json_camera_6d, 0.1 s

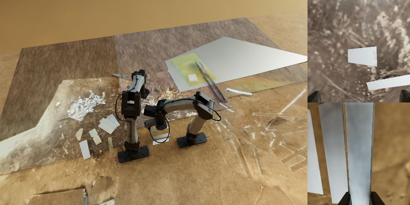R 42 174 1210, 0 60 80, -24 -78 58, 16. L -89 -13 1278, -2 60 80, 61 -63 49, 63. Camera 1130, 0 -60 -80
{"right": {"position": [0.042, 0.174, 1.210], "rotation": [-0.971, 0.192, -0.144, -0.240, -0.776, 0.584], "gripper": 0.016}, "left": {"position": [-0.089, -0.013, 1.278], "rotation": [-0.792, -0.496, 0.355, 0.610, -0.627, 0.486], "gripper": 0.063}}

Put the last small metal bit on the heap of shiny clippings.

{"right": {"position": [0.042, 0.173, 1.210], "rotation": [-0.971, 0.192, -0.144, -0.240, -0.776, 0.584], "gripper": 0.011}, "left": {"position": [-0.077, -0.003, 1.283], "rotation": [-0.804, -0.470, 0.364, 0.595, -0.631, 0.498], "gripper": 0.064}}
